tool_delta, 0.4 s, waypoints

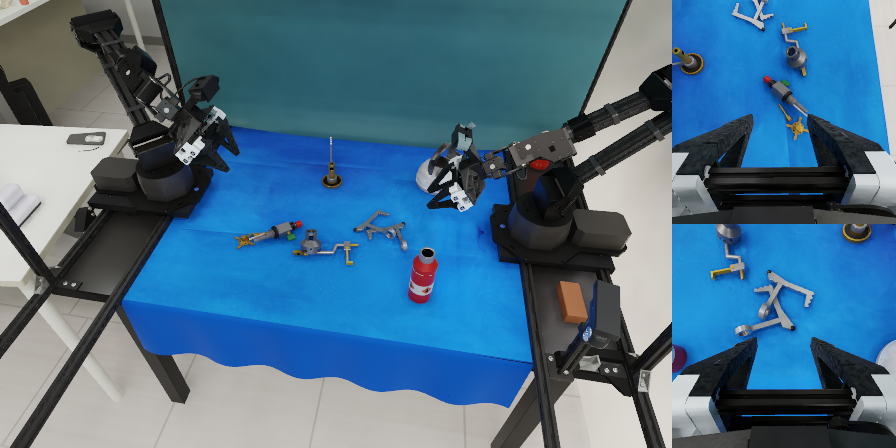R 219 676 781, -78 62 11, 19 6 98, 56. L -235 567 784, 70 70 -14, -20 0 -98, 55. Camera 792, -1 70 71, 100 1 0

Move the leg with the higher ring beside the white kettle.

R482496508497492494500 L507500497501501500500
